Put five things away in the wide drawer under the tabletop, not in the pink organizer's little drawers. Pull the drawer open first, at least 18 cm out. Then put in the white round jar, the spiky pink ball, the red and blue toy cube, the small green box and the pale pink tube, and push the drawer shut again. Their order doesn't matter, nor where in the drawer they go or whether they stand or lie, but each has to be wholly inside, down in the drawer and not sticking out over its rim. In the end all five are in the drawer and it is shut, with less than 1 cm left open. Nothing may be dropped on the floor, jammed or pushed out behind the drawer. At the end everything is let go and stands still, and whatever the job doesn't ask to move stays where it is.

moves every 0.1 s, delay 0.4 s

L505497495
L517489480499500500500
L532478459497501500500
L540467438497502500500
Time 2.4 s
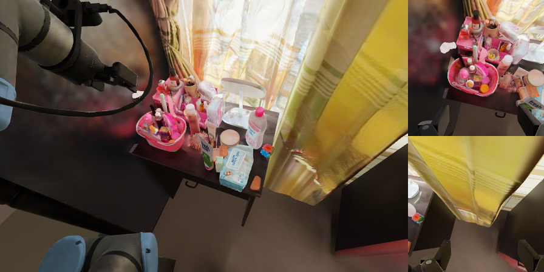C554 R624573306507588547599502483087 L439575343508588546599500484088

L540461422497502500500
L531459412498502501500
L519461411
L506465420
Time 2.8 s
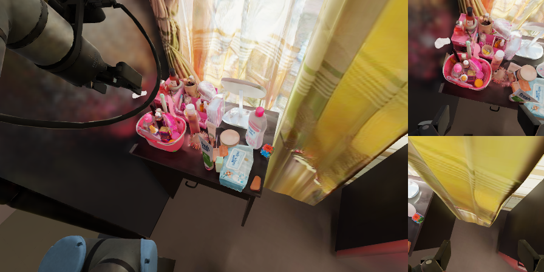C554 R624573306507588547599502483087 L448569331508590543598499483088

L498472436500501500500
L495482459
L497492482
L499498496
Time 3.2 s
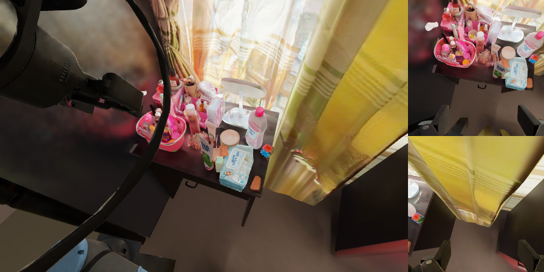C554 R624573306507588547599502483087 L456553296508591541598500481088

hold
hold
hold
R494503503500498500500
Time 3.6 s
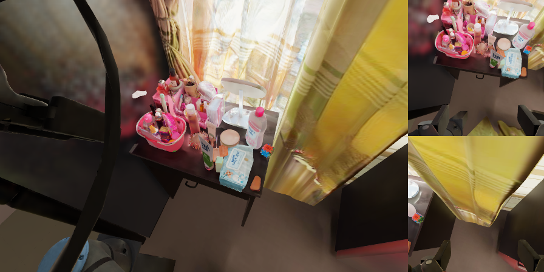C554 R624573306507588547599502483087 L455550289509591541598500480088

R475511513499492502500
R447524524498484504500
R417537530497475505500
R392548526496468506500
R371556515495462507500
R357562496493458508500
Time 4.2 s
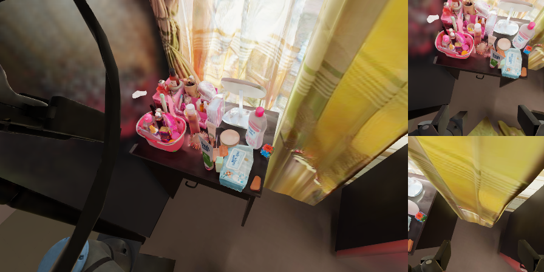C554 R612578311498588547600505496087 L455550289509591541598500480088

R406540490496473505500
R406541473495472505500
R397547454494467506500
R410543458494470505500
